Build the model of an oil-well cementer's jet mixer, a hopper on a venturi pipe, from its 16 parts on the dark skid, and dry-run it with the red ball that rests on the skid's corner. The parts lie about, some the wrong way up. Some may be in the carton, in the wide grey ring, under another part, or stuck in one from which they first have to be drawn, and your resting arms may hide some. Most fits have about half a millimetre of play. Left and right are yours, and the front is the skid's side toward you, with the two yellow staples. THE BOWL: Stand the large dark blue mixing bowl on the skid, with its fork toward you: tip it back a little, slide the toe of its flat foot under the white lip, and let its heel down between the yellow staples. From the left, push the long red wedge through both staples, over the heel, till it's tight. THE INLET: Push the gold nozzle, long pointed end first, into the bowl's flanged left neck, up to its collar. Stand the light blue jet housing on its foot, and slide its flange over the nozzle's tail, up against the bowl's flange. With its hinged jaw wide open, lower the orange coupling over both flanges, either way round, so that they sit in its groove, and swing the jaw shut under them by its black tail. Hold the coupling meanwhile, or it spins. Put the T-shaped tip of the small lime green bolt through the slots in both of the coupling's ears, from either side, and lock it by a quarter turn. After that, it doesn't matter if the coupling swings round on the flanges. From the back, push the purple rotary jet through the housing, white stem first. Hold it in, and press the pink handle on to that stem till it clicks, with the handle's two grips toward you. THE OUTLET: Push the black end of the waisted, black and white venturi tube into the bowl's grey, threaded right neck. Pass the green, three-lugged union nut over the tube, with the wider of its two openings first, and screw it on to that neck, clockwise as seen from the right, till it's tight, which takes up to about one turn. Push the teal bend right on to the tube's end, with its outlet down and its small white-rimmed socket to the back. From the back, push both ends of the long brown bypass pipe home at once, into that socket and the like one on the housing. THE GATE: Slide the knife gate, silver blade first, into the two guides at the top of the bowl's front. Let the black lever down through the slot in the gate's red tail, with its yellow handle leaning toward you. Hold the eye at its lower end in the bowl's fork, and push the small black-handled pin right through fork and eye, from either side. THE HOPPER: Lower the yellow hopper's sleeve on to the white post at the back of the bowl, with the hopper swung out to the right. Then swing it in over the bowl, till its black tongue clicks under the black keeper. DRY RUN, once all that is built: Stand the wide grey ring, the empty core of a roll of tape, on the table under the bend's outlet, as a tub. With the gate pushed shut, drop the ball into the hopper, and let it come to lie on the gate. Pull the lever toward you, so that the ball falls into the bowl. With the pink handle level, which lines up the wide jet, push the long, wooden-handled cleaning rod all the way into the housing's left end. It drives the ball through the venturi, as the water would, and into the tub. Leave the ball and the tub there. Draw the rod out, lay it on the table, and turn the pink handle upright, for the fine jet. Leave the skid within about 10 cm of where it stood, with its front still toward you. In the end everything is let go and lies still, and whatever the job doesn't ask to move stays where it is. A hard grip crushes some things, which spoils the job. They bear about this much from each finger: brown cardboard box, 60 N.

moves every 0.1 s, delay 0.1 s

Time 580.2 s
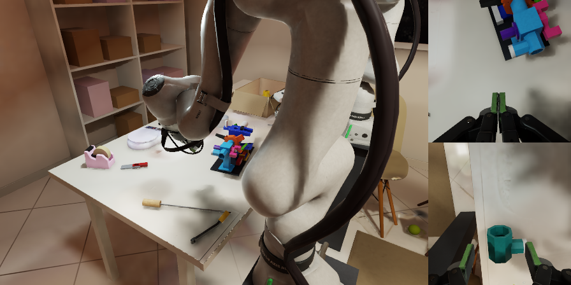C529 R583641528499600501415499553066e656491555 L480620465523583551579515441000e530491372

R497535497
R496526497
R495517496
R493510496
R492507496
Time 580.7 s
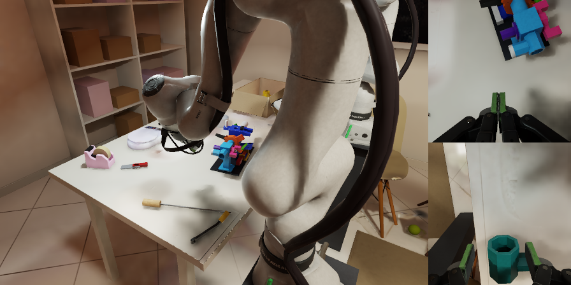C529 R584649528500600501415500553066e648493551 L480620465523583551579515441000e530491372

R493506496500501500460
R494506496500501500460
R495506497500501500460
R496506498500501500460
R498504498500501500460
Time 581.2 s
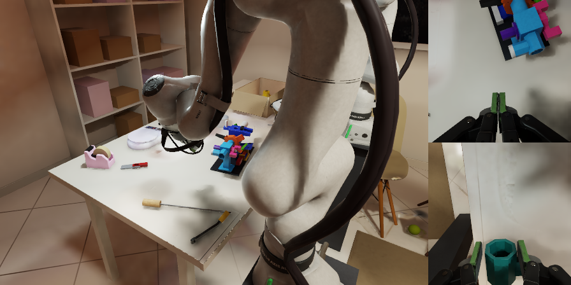C529 R582650527500600501415499553044e646494551 L480620465523583551579515441000e530491372

R500502499500500500460
R501502499500500500460
R501502499500500500460
R501502499
R501502499
R501502499
R501502499
R501499499
R501495500
R501484500
R501472500
R502473500
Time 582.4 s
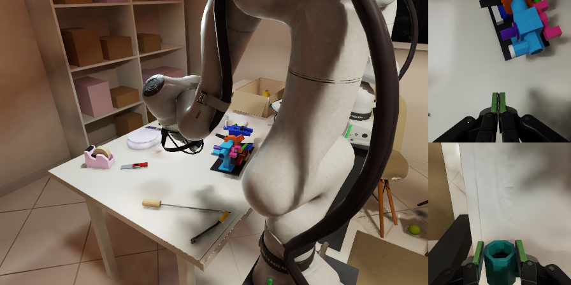C529 R581650527500600501416499554041e646494551 L480620465523583551579515441000e530491372

R503475501
R505481502
R507486503
R508489503
R508490503
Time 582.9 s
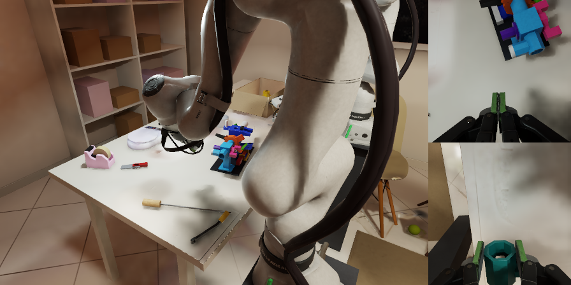C529 R580646526499600501415499553041e649492552 L480620465523583551579515441000e530491372

R506490503
R505492502
R504495502
R503498501
hold
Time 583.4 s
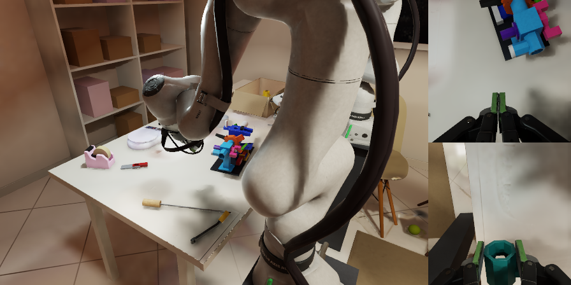C529 R582643527500600501415499553041e653491553 L480620465523583551579515441000e530491372

hold
R499502499
R499502499
R498502499
R498502499
